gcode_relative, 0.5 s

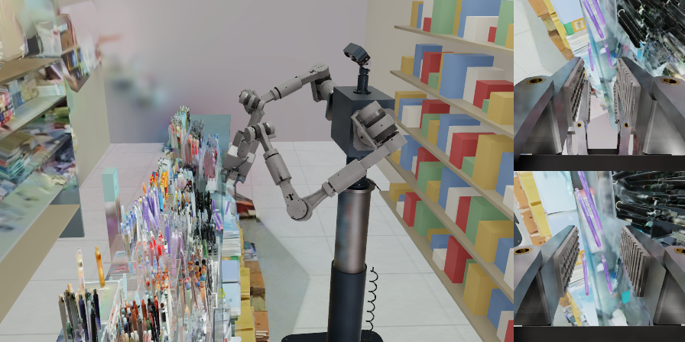R 466 -3 206, 36 -8 -93, 91 -19 37, 33. L 470 83 233, 17 -64 -75, 91 -19 37, 26. Camera 556 1836 912, -10 -93 -34, -99 10 0

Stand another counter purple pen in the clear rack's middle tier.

T1 G91 G1 X12.4 Y-66.3 Z-62.0 A1.0 B9.1 C1.2 S34.0
T2 G91 G1 X0.0 Y0.0 Z0.0 A0.0 B0.0 C0.0 S26.9
